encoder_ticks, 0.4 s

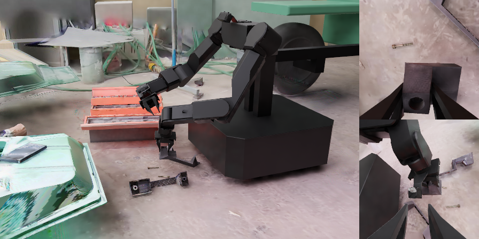R joints -34 26 38 -57 -79 68 63, 422 -103 287, -14 88 -46, 89 -9 -44, 29. L joints 36 -7 -47 56 -10 -67 -40, 421 27 129, 4 -18 -98, -96 27 -9, 38. Camera 943 1687 925, -32 -88 -34, -94 34 0
1661,2341,2482,1402,1150,2818,2767,29,2456,1972,1512,2691,1935,1284,1595,38

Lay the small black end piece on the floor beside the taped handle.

1661,2341,2482,1402,1150,2818,2767,30,2454,1965,1517,2700,1940,1283,1596,0
